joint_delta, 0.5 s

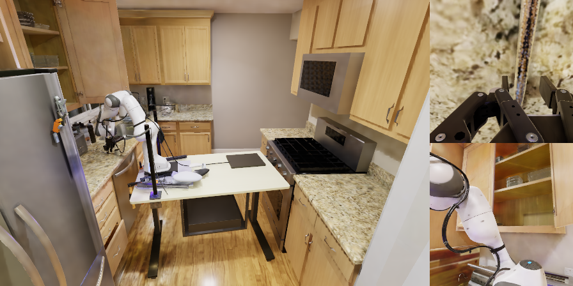R joints -26 28 -12 -128 39 165 -47, 443 -382 28, 21 -8 -97, 45 89 3, 43. Camera -269 1626 893, -15 -91 -38, -99 17 0

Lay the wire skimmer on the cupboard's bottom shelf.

R492524513512510527490501
